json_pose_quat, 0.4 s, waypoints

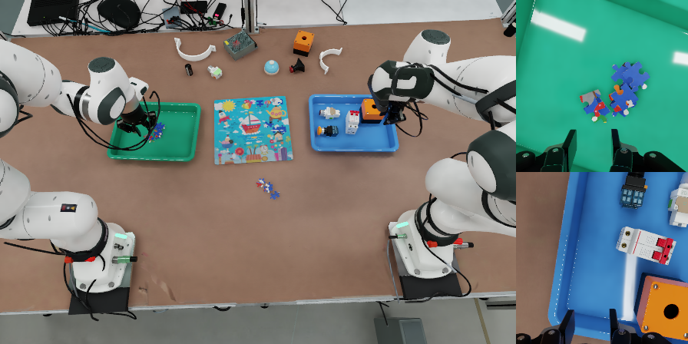R 371 -448 152, 0 1 -100, 99 14 0, 36. L 403 422 77, 1 1 -100, 25 -97 0, 36. Camera -233 9 1076, 41 0 -91, -4 -100 -1
{"right": {"position": [0.371, -0.448, 0.152], "rotation": [0.002, -0.657, -0.754, -0.002], "gripper": 0.036}, "left": {"position": [0.403, 0.422, 0.077], "rotation": [0.003, -0.992, -0.127, -0.007], "gripper": 0.036}}

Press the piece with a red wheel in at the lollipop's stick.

{"left": {"position": [0.424, 0.433, 0.032], "rotation": [0.001, -0.956, -0.294, 0.001]}}
